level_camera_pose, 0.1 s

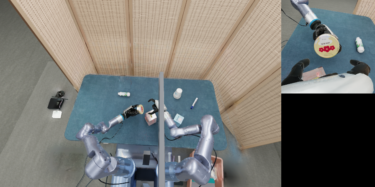R 86 1006 448, -82 57 5, -2 -12 99, 90, tips -2 79 136, -9 154 141, -21 78 98, -34 85 78, -49 82 68. L 5 1041 444, 90 -43 -8, 28 43 86, 73, tips -11 79 134, 0 142 143, 12 80 93, 28 85 80, 45 83 72. Camera 1208, 1 87 50, 100 -2 0
R522751362418557505498488599090t500500500i500500500m500500500r500500500l500500500 L501760361590457492528543586073t500500500i500500500m500500500r500500500l500500500

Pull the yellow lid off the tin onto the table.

R520751362416553505497487599096 L502759362588453493530545584052
